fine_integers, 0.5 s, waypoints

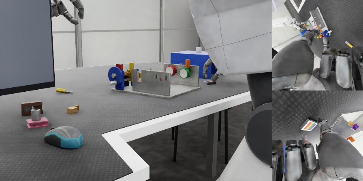R 312 -303 23, 16 31 -94, -87 49 1, 57, tips -59 -63 198, -55 -131 199, -28 -79 94, -8 -80 88, 11 -86 81. L 413 305 264, -43 -50 -75, 87 0 -50, 17, tips -47 85 188, -46 111 189, -26 85 90, -5 87 85, 13 92 75. Camera -397 926 251, 67 -72 -20, -73 -68 0
31173,-30345,2322,-14319,24389,2639,5694,-5872,-6302,19850,-5529,-13130,19872,-2813,-7878,9424,-754,-8028,8833,1133,-8634,8094,41312,30474,26353,19236,22225,-11050,1709,-4682,8530,18822,-4569,11143,18905,-2647,8460,9034,-496,8710,8465,1267,9230,7514

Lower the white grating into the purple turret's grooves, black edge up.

31239,-30038,884,-14279,24447,2649,6009,-5847,-6359,19847,-5501,-13058,19868,-2806,-7866,9438,-754,-8029,8833,1133,-8634,8094,41328,30454,26336,19230,22245,-11037,1900,-4689,8541,18819,-4552,11095,18887,-2647,8460,9035,-496,8710,8466,1267,9230,7514
